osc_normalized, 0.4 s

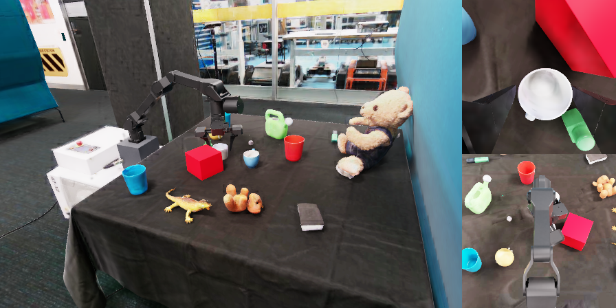R 492 -34 45, 7 -15 -99, -90 -43 0, 76. Camera 1005 -913 536, -42 79 -46, 90 44 -7

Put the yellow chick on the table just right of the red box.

[-0.082, 0.192, 0.258, -0.027, -0.072, -0.025, -0.98]
